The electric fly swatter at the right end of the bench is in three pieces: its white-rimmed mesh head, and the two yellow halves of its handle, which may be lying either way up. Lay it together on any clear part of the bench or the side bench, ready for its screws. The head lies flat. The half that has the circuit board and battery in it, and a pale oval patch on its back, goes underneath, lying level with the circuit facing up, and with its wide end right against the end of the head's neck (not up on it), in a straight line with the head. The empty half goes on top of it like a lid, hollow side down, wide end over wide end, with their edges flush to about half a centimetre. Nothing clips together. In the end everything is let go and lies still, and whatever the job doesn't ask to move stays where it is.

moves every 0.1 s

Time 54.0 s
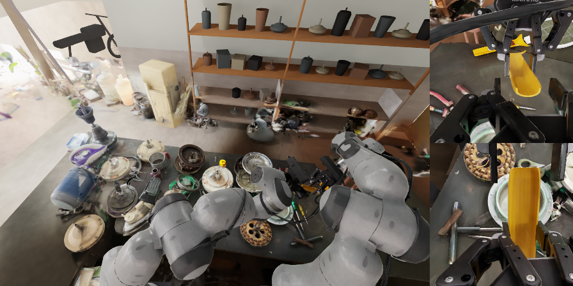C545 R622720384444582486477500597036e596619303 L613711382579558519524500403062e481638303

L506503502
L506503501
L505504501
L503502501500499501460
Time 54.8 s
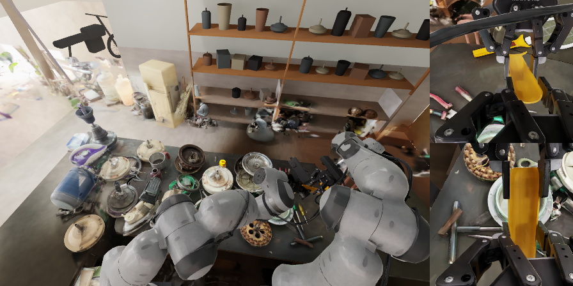C545 R622720384444582486477500597036e596619303 L616712382579558520524501403035e483640303

L500500501500500500466
L500500501500500500466
L500500501500500500466
R499500500500500500532
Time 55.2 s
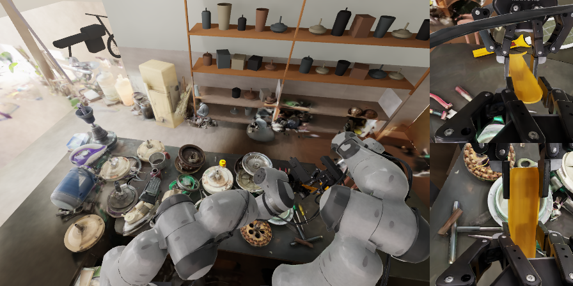C545 R622720384444582486477500597036e596619303 L616712382579558520524501403035e483640303

R499500500500500500532
R499500500500500500532
R500501501501500499524
R500501501501500499514 L501500497517513505490
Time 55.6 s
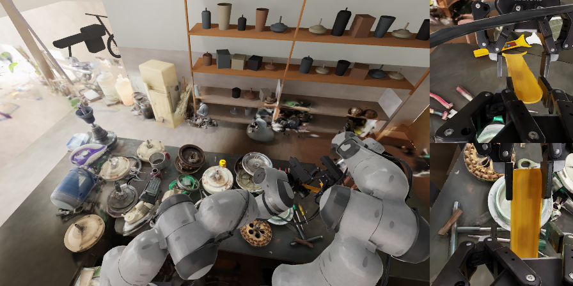C545 R622720384444582487477500597066e596619303 L616712383579558520520507402035e483640304

R499501500500500500505 L500500498535526510490
L499500500540530510490
L498500500540530510490
L498499499541530510490
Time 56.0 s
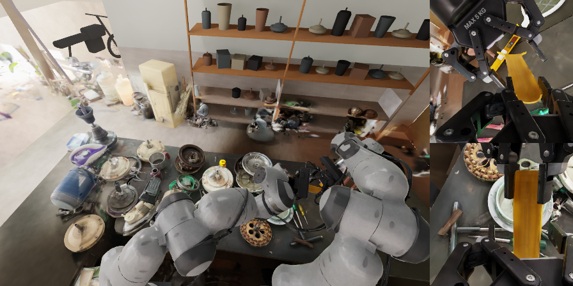C545 R622720384444582486477500597068e596619303 L616713383579558520475560424035e482640305

L499499498541530511490
L499500498542531511490
L499500500540530510490
L498500500541530510490
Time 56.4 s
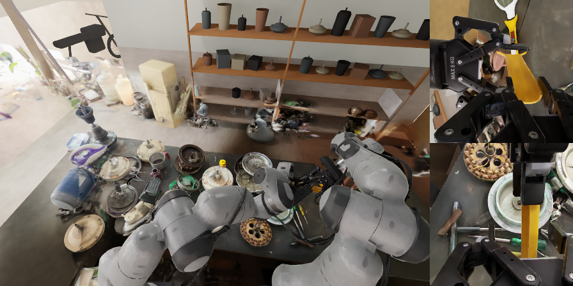C545 R622720384444582486477500597068e596619303 L616713383579558520443581490035e481640307

L499499499541530511490
L499499498541530511490
L499499498540530511490
L498500499540530510490
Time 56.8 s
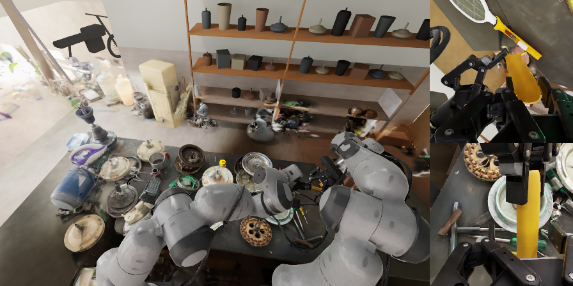C545 R622720384444582486477500597068e596619303 L616713383579558520444554562035e480640310

L498500499540530510490
L498500499541530510490
L499500499540529511490
L500500499522516506490
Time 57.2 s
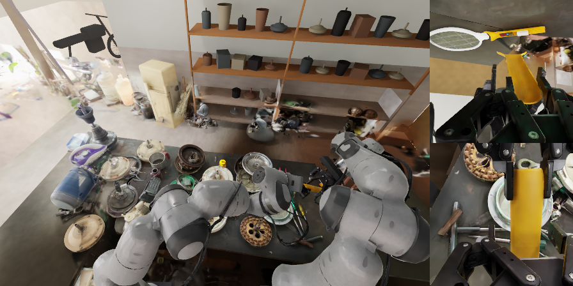C545 R622720384444582486477500597068e596619303 L616712383579558520474501597035e478640313

L500500499504503501490
hold
hold
hold
R503496502500500500493
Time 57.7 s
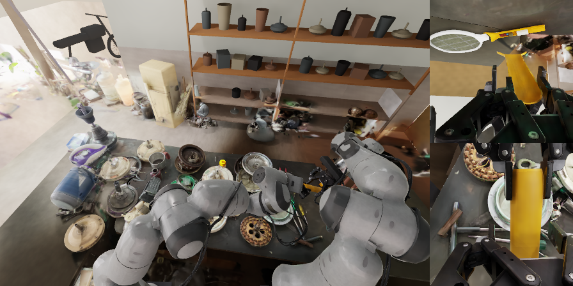C545 R622720384444582486477500597067e596619303 L616712383579558520476500597035e477640314

R506492504500500500493
R505493503500500500460
R502497500500500500460
R499501499500500500460
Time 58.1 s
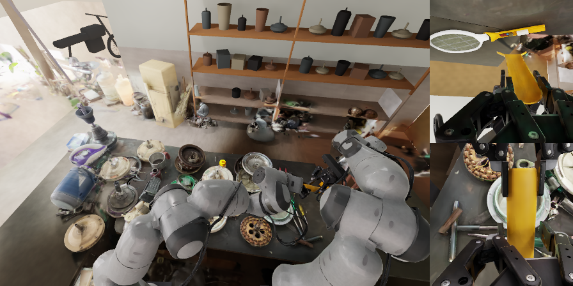C545 R624718385444582487477500597043e596620304 L616712383579558520476500597035e477640314

R500500500500500499460
R500500500500500499463
R500500500500500499465
R500500500500500500465
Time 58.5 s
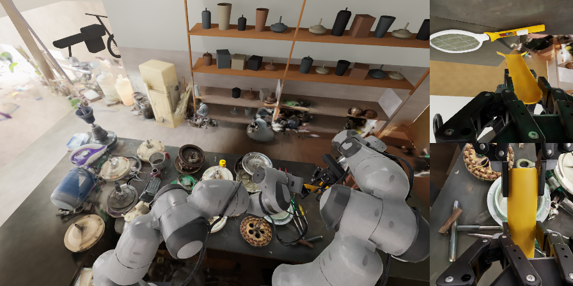C545 R624718385444582487477500597036e596620304 L616712383579558520476499597035e477640314

R500500500500500500465
hold
L500500500500500500527
L500500500500500500527
L500500499500500500527
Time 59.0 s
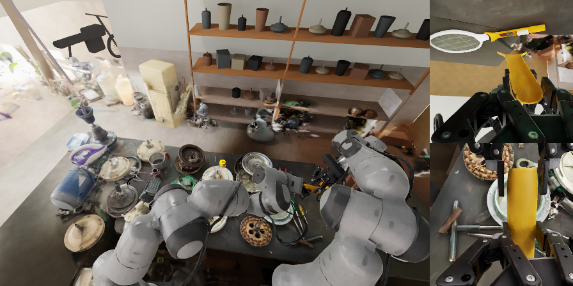C545 R624718385444582487477500597036e596620304 L616712382579558520476500597047e477639314

L499500500500500500519
R504503501 L487491498500500500510
R508506501 L475483495
R509506502 L475483493
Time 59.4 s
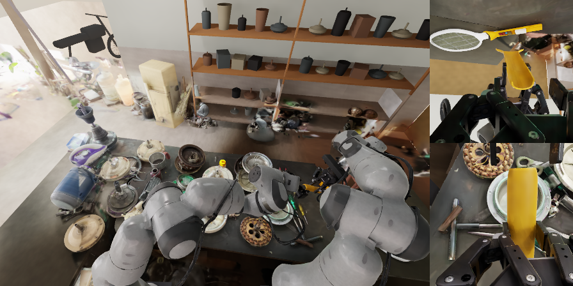C545 R625720386444582487477500597036e597620305 L610708381579558520475499597062e472635312

R515510504500501500490 L476485492
R521513507501502499490 L476486494
R519513506 L478486495
R519512509501505498490 L478486493
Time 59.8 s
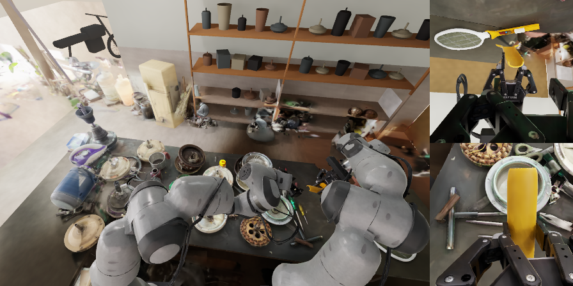C545 R633725388445583489480500598036e600623309 L600701379579558520476499597062e464627308

R522512514501510495490 L477488495500501500500
R527516516501513493490 L474485495
R526518515501514494490 L475484494
R525517517501514493490 L478489495
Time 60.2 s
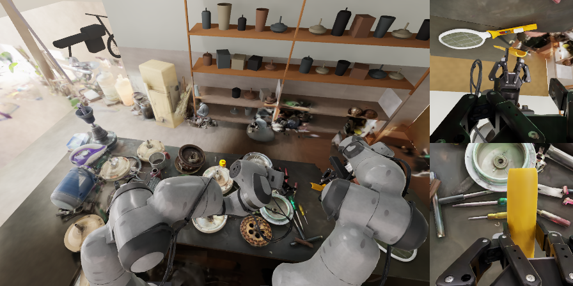C545 R644731394453588500500500600036e602625312 L590695377579558520476499597062e456622302

R526516516500514493490 L478490496
R526516516499514493490 L477488496
R526516517499514493490 L476489496
R526516517499514493490 L476490496
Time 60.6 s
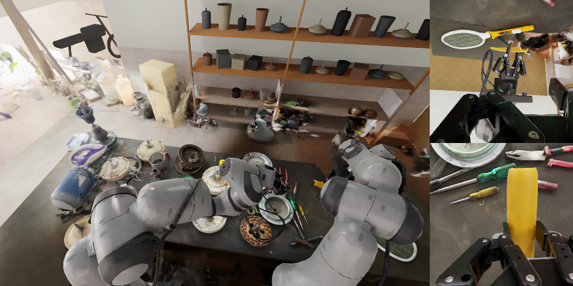C545 R655738400463593507521501598036e604628315 L581691376579558520476499597062e449618296

R526517516499515493490 L476490497
R526517516498515493490 L476490498
R526516516498514493490 L475491498499501499500
R526515517497514493490 L475492498
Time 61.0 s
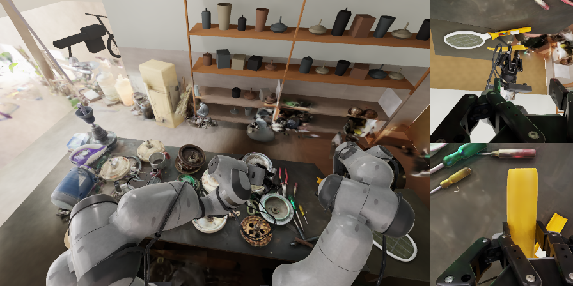C545 R664744406474596511540500592036e605631320 L572687375579558519477500597062e443615290

R528516516496514493490 L475492498
R528516515496514493490 L475492498
R528516516496514494490 L475492498
R527516515495514494490 L475492498
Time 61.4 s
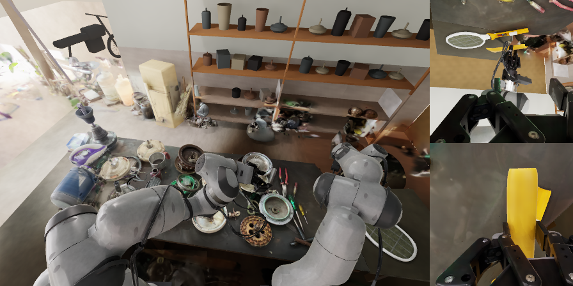C545 R677752413487599510561500579036e608639329 L560683375580557519477500597062e436614281

R528516516495514494490 L475493498
R525515515495513494490 L477494498
R521512512496511496490 L480494499
R517509508496508497490 L485495499
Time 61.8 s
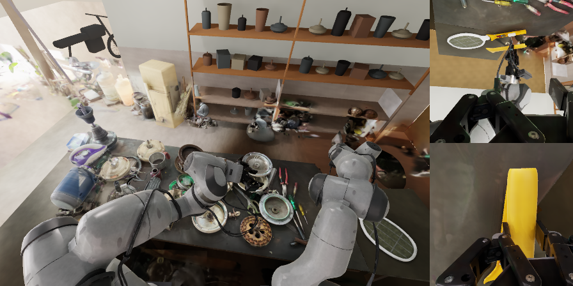C545 R687758419495600506574500567036e610649336 L551680374580557519477500597062e431613275

R510504504497504499490 L492498500
R508504504498504499490 L493498500
R509503504498505499490 L493498500
R510505504498504498490 L491497500
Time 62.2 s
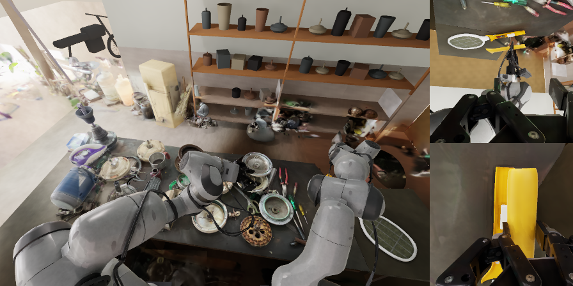C545 R690759421498600503578500562036e611654339 L548680374580557519477500597062e429613273

R508505504498503499490 L493498499
R506504503498503499490 L494498500
R507503502498503499490 L494498500
R507503502498503499490 L494498500
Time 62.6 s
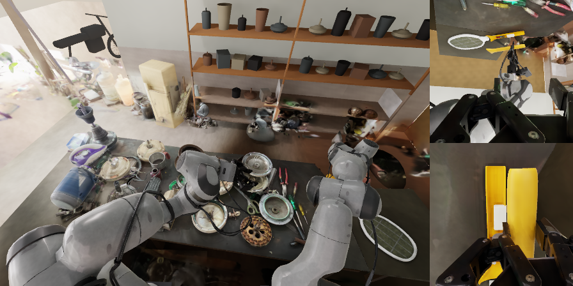C545 R693761422499600501581500558036e612658341 L546679374580557519477500597062e428613272

R506503502499503499490 L495498500
R504502501 L497499500
R502501500
hold
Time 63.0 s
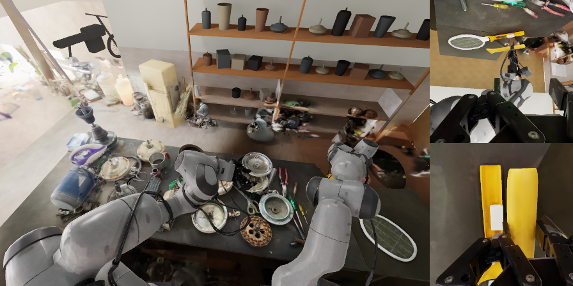C545 R694762423500600500582500557036e613659342 L545679374580557519477500597062e427614271

hold
hold
R493508496
R484515493
R479519493
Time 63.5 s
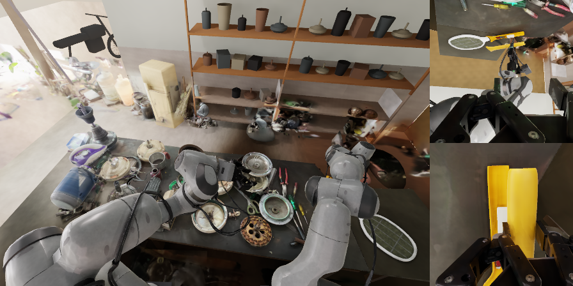C545 R690766421500600500582500557036e611658342 L545679374580557519477500597062e427614271

R481515494
R489509495
R494510496
R496510499
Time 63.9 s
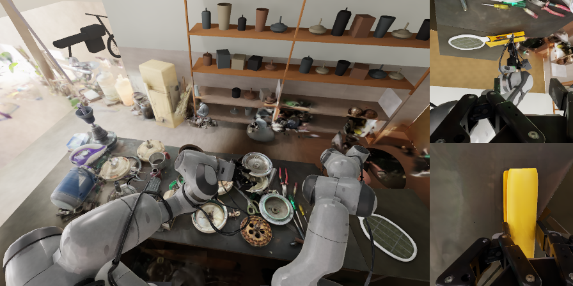C545 R686771419500600500582500557036e608656342 L545679374580557519477500597062e427614271

R496511499
R497509500500499500490
R498505500
R499505500
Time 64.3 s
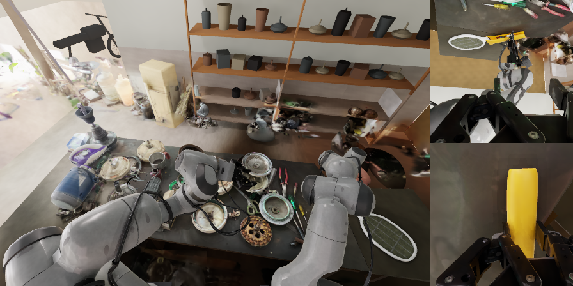C545 R685774419500600500582500557036e608657343 L545679374580557519477500597062e427614271

R500506500
R500508501
R500508501
R500505501
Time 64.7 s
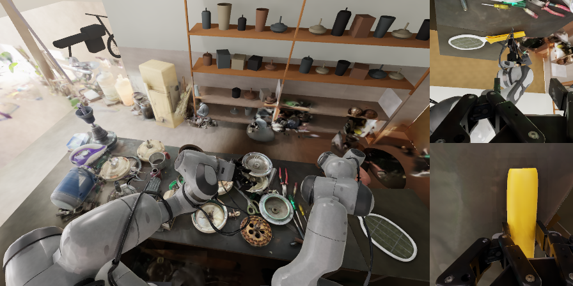C545 R685776419501600499582500557036e608659343 L545678374580557519477500597062e427614271

hold
hold
hold
hold
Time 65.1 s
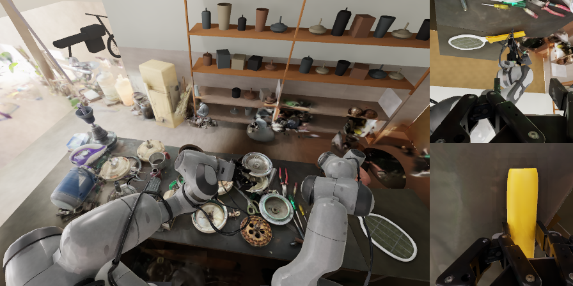C545 R685777419500600500582500557036e609659343 L545678374580557519477500597062e427614271

R500500501500500500526
R500500500500500500526
R500500500500500500526
R499499500500500500518
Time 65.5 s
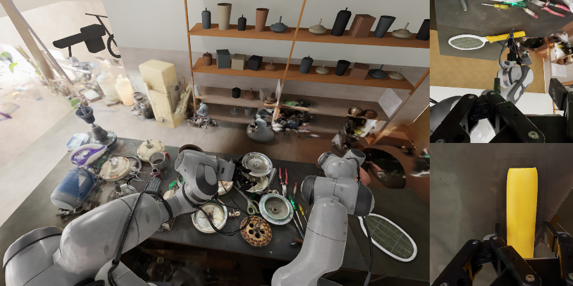C545 R685777419500600500582500557057e609658343 L545678374580557519477500597062e427614271

R500476499500500500509
R501453498
R506440487499500500507
R511447478498501500507
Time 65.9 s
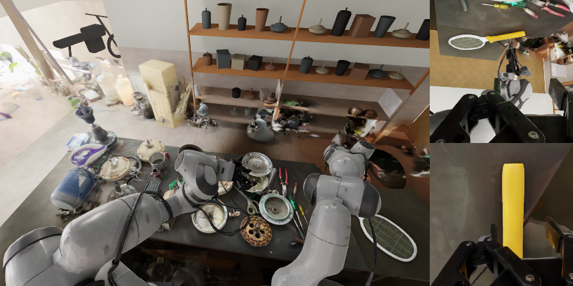C545 R687758417500600500582500557066e607650338 L545678374580557519477500597062e427614271

R518459471499500500515
R519460471499500500509
R520457468499500500516
R519458469499500500509
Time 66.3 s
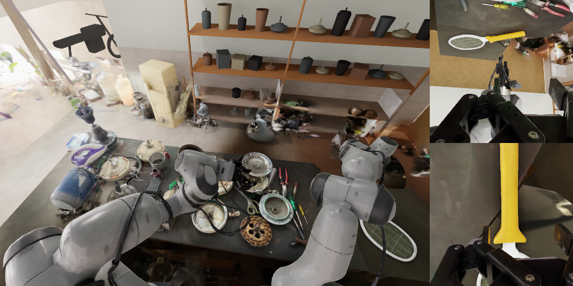C545 R695740405500600500582500557084e607641331 L545678374580557519477500597062e427614271

R510477482500500500507
R502495494
R497506502
R500502501
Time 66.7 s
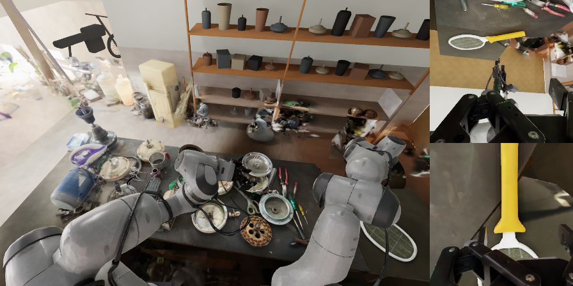C545 R697737402500600500582500557088e607639329 L545679374580557519477500597062e427614271

R501497498
R500498498
hold
hold
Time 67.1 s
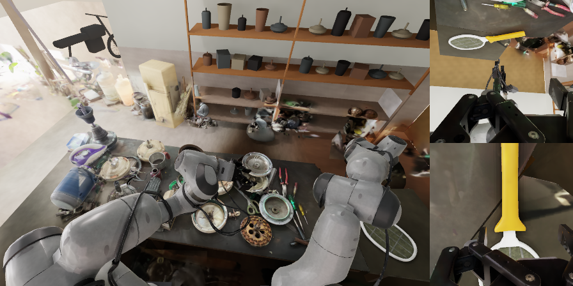C545 R697737402500600500582500557088e607639329 L545679374580557519477500597062e427614271

hold
hold
hold
hold
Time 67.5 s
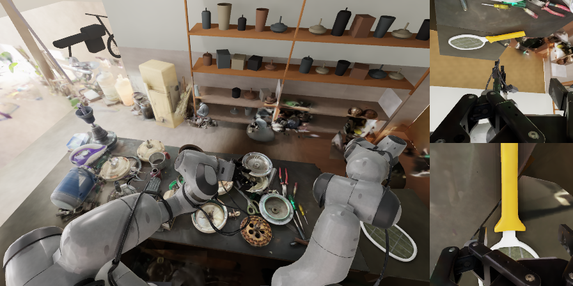C545 R697737402500600500582500557088e607639329 L545679374580557519477500597062e427614271

hold
hold
hold
hold
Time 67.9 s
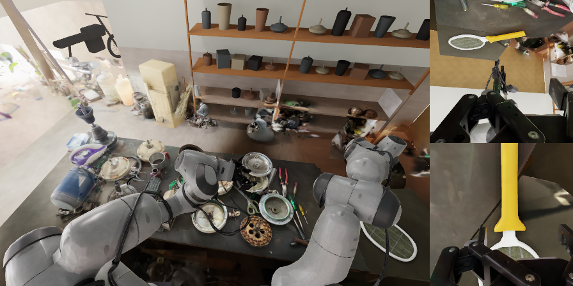C545 R697737402500600500582500557088e607639329 L545679374580557519477500597062e427614271

hold
hold
hold
hold
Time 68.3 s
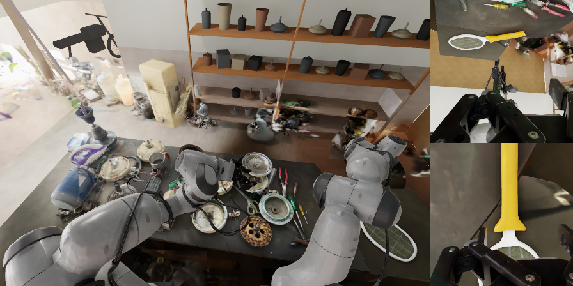C545 R697737402500600500582500557088e607639329 L545679374580557519477500597062e427614271

done
